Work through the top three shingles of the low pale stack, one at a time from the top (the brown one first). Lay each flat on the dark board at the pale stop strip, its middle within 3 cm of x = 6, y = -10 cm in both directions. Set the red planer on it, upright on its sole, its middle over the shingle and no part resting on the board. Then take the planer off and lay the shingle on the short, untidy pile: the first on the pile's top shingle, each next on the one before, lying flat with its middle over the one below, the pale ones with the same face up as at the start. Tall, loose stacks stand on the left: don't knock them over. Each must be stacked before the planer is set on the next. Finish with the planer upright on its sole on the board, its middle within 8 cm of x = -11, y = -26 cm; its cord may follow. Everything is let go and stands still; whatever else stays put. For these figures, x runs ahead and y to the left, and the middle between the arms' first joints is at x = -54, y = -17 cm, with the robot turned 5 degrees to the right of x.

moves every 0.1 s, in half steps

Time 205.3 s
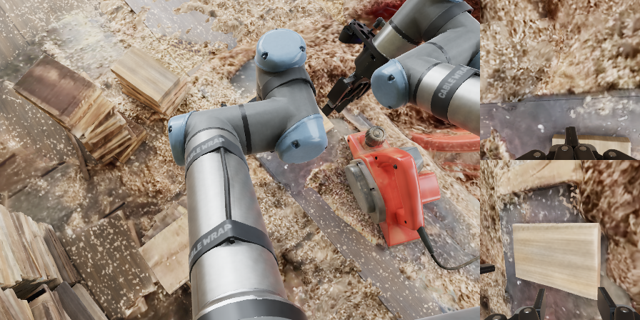C568 R546685355453582468569557545052 L513688333505600493445509583000

R499506504
R500504502
hold
hold
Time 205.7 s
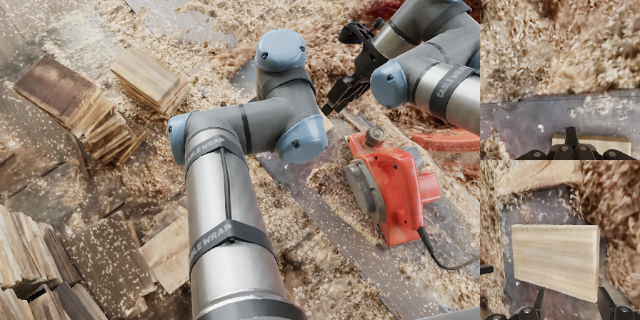C568 R546685356452582468568557546052 L513688333505600493445509583000

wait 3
R495506507 L495506507
R488512512 L489512516
R485514515 L488514518
R481520517 L485520526
R476524518 L483524527
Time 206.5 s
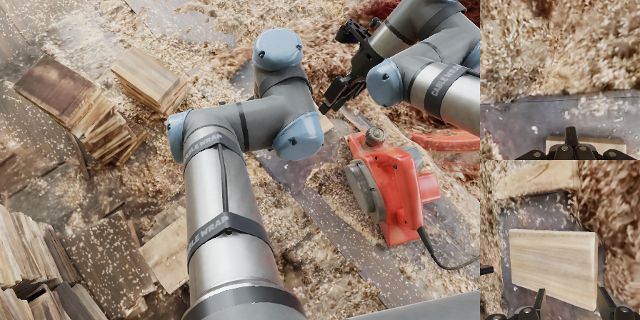C568 R545687357452582468568557546052 L512690335505600492445509583000

R479524516 L485524526
R479530512 L488530520
R484536507 L493534517
R487534504 L496532511
